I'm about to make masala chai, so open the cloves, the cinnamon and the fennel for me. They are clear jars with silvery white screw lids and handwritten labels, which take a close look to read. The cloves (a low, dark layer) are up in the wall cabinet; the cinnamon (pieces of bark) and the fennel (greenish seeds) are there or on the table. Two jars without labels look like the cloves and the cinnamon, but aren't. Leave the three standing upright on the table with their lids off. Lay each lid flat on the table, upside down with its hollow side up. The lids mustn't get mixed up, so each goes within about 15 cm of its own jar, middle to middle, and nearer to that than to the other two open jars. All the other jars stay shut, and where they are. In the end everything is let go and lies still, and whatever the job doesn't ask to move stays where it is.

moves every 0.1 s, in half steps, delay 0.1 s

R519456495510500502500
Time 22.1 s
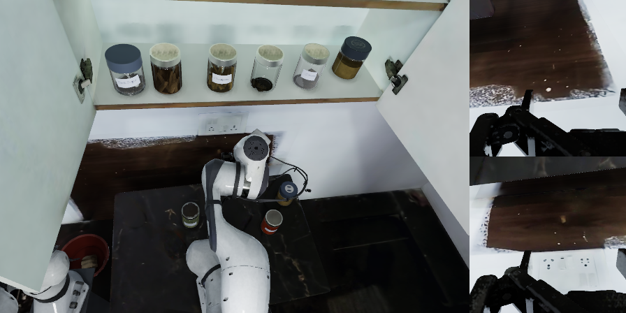C554 R533723404497587550400502491087e527684252 L354730388494590544400497493088e374683240

R541414489518498503500
R553390479522496504500
R548400480520496504500
R547400488522498502500
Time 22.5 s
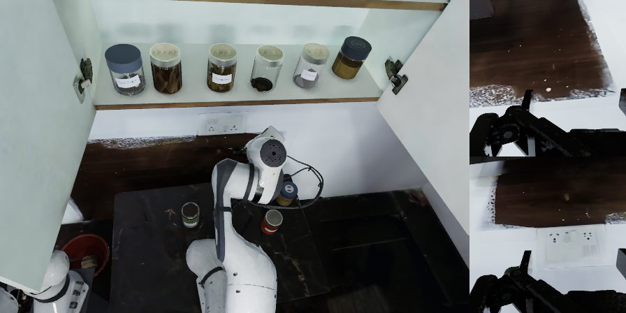C554 R541706402495579561400501490087e527689249 L354730388494590544400497493088e374683240

R547400486522498502500
R549400487520496502500
R547402488518496501500
R550398495516496503500
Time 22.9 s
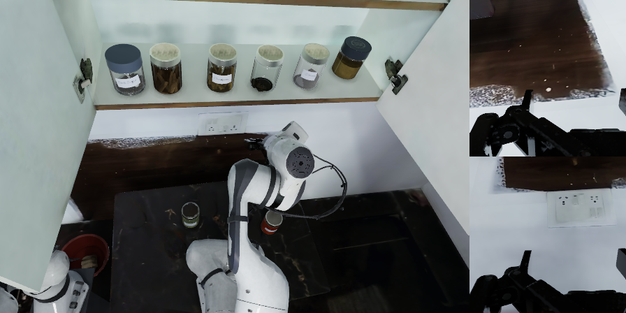C554 R551684400493568573401501489087e530692247 L354730388494590544400497493088e374683240

R551398497516498503500
R554398504514498501500
R553398508514498501500
R554398518512498502500
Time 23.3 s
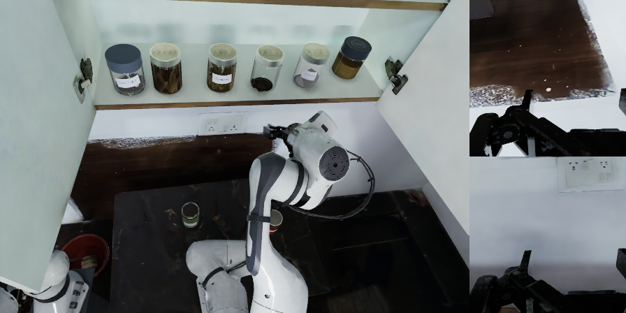C554 R562663399492558581401502489087e535689250 L354730388494590544400497493088e374683240

R553398524512498502500
R548400535510500502500
R547402543509502504500
R544406557508504503500
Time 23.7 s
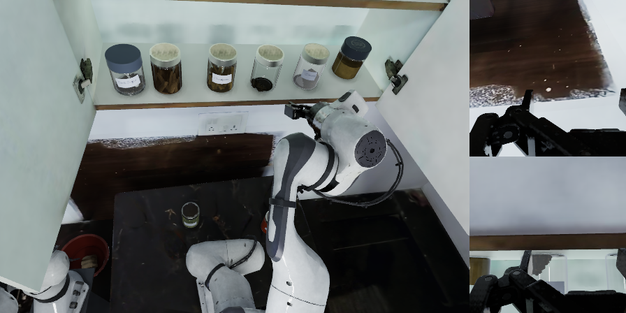C554 R573642404491551586401501489087e541680259 L354730388494590544400497493088e374683240

R543408565508506503500
R523446541
R506482511
R498504491
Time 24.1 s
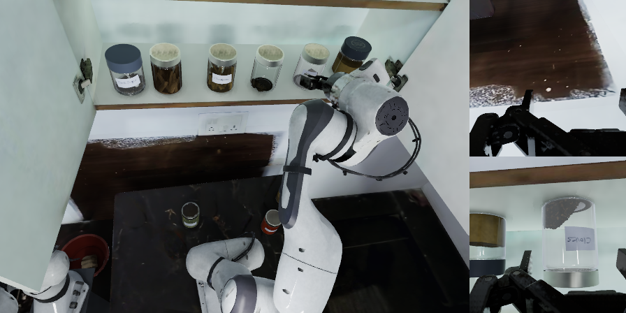C554 R580627415493547588400500492087e544671271 L354730388494590544400497493088e374683240

R499502494
R499502504
hold
hold
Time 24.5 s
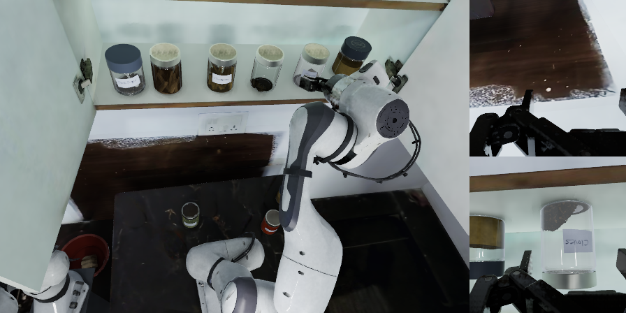C554 R579628414493547588400499492087e544671270 L354730388494590544400497493088e374683240

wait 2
R497510514
R495522530
R492528541
R491524539
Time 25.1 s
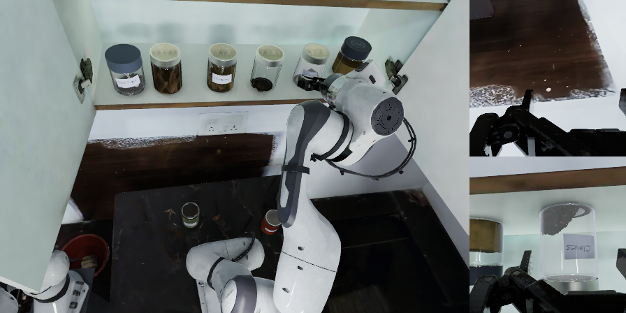C554 R579630417493548588400500492087e544671271 L354730388494590544400497493088e374683240

R494524546
R494530556
R496528556
R496522546
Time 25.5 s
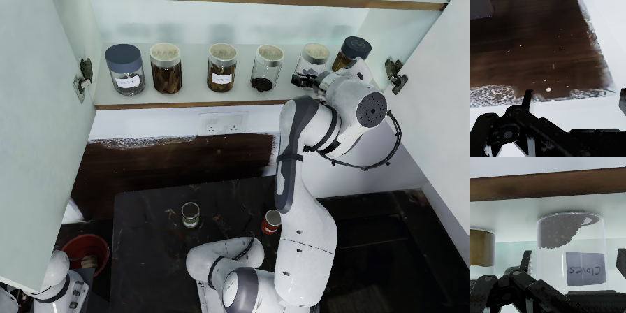C554 R577636428493548588400500493087e545668275 L354730388494590544400497493088e374683240

R499512526
R498510522
R497506514
R499504508
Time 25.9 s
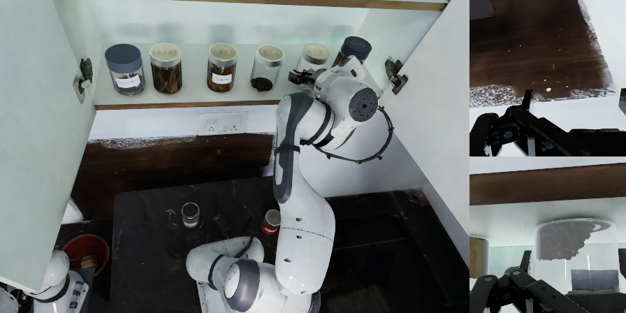C554 R577639434493547588400500493087e545667278 L354730388494590544400497493088e374683240

R500502502502498500472
R500500502502498500472
R498500502502498500474
R498500500500498500480
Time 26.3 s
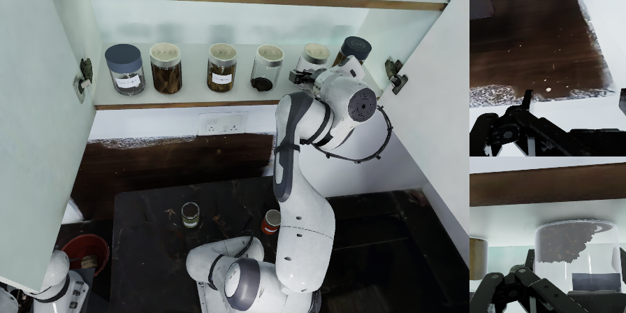C554 R577639434493547588400500492080e545667278 L354730388494590544400497493088e374683240

R498496500500500500480
R498490498500500500480
R498468500
R500450500
R500462502
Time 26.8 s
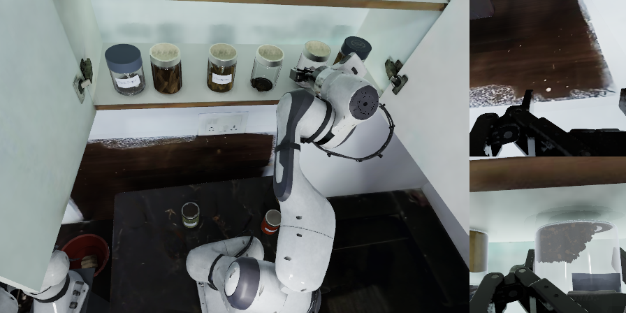C554 R577636434493547588400500492080e545666279 L354730388494590544400497493088e374683240

R498488502
hold
hold
hold
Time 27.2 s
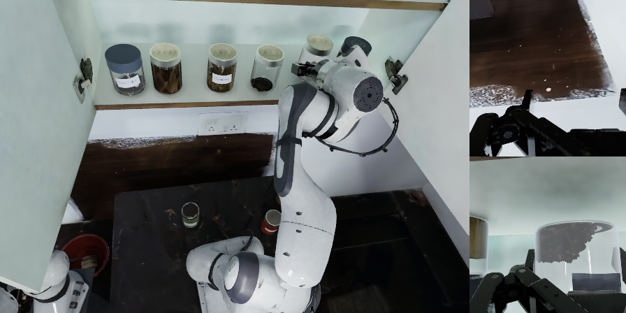C554 R577633434493547588400500492080e545666281 L354730388494590544400497493088e374683240

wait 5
R493494470500496500490
R486486443500494500490
R483484424500492500490
R483492428498492498490
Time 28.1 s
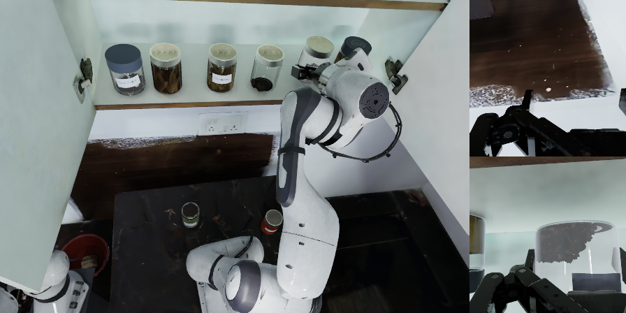C554 R575630427490546588401499489080e546668277 L354730388494590544400497493088e374683240

R479500437498492498490
R479498435498492500490
R476504433500490500490
R471510436500486498490
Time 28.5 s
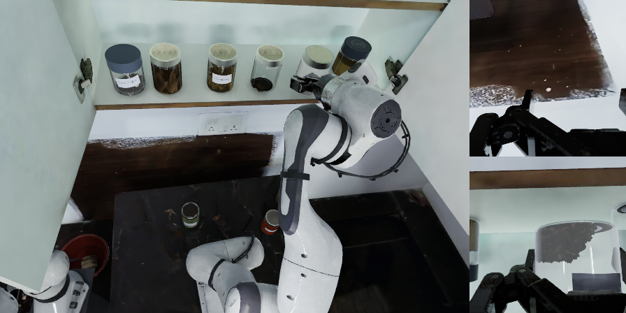C554 R571629413484547587402499482080e547674268 L354730388494590544400497493088e374683240

R468514441500486498490
R465522445498486500490
R461528448498484500490
R458534450500482500490
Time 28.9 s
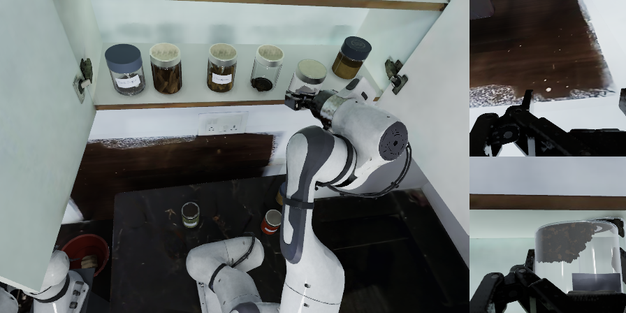C554 R564633401475547585404500472080e548681260 L354730388494590544400497493088e374683240

R459540456500482500490
R456546463500482500490
R457546470500482498490
R458550476500480498490
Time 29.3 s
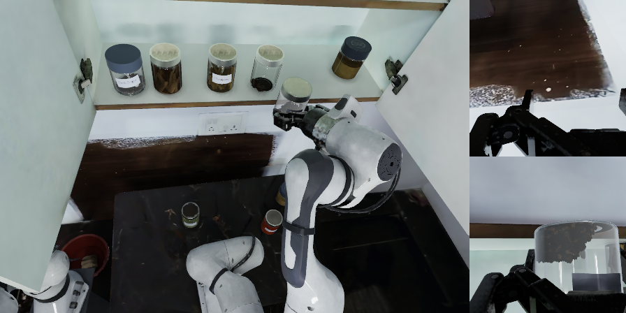C554 R555641392464547581409500460080e551690253 L354730388494590544400497493088e374683240

R459554480500480500490
R460554487500480500490
R459554489502482500490
R459556490500482500490
